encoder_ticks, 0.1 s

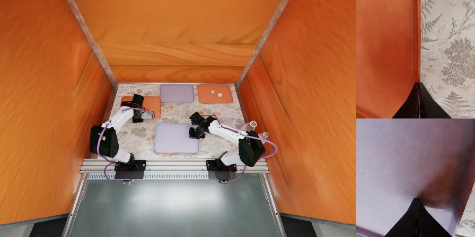R joints 43 79 48 -47 -11 42, 180 -111 72, 4 28 -96, -1 -96 -29, 0. L joints -13 85 61 -49 -10 75, 315 267 108, 31 11 -94, -95 -5 -32, 2. Camera -176 4 944, 50 -2 -86, 0 -100 2
2534,2942,2599,1512,1926,2527,0,1905,3016,2739,1494,1934,2905,2

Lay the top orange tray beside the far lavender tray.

2547,2931,2630,1463,1935,2519,0,2009,3108,2755,1625,2029,3038,0
